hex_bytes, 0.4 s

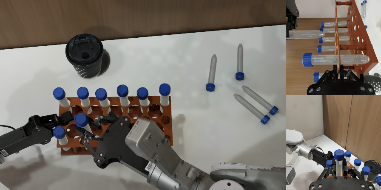R -93 673 254, -85 9 52, 52 -5 85, 13. L -145 771 307, 90 0 44, -1 100 0, 4. Camera 970, 0 91 42, 100 0 0

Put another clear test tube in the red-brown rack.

7BA7F987E7A3842873FFF800800800800800800FFF
